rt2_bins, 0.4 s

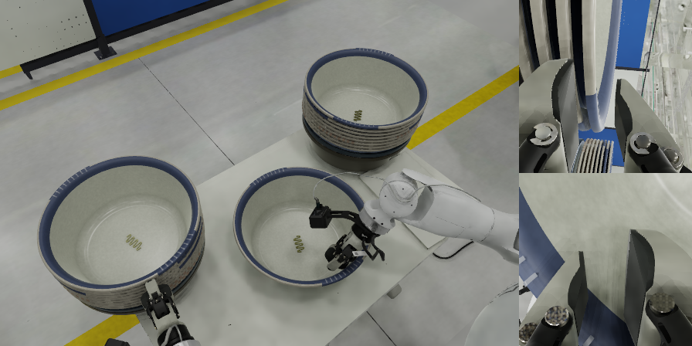R 416 33 122, 4 59 -81, 45 -73 -51, 21. L 538 422 258, 99 -8 -14, 14 -1 99, 20. Camera 145 430 1043, 51 -35 -78, -56 -83 0

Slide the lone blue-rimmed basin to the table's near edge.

0 60 124 128 132 128 138 215 128 128 128 128 128 128 214
